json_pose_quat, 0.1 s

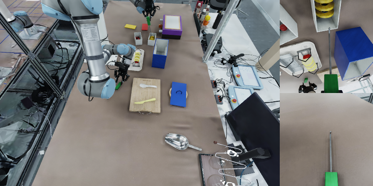R 195 -373 39, -30 -64 -71, -90 43 0, 48. L 416 236 263, 3 -81 -59, 96 -14 24, 26. Camera 419 -1121 994, -3 57 -82, 100 7 1
{"right": {"position": [0.195, -0.373, 0.039], "rotation": [0.322, 0.495, -0.781, 0.205], "gripper": 0.048}, "left": {"position": [0.416, 0.236, 0.263], "rotation": [0.371, 0.708, 0.541, -0.262], "gripper": 0.026}}

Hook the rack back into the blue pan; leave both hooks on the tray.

{"right": {"position": [0.194, -0.377, 0.032], "rotation": [0.322, 0.494, -0.781, 0.205]}, "left": {"rotation": [0.371, 0.709, 0.540, -0.262], "gripper": 0.000}}
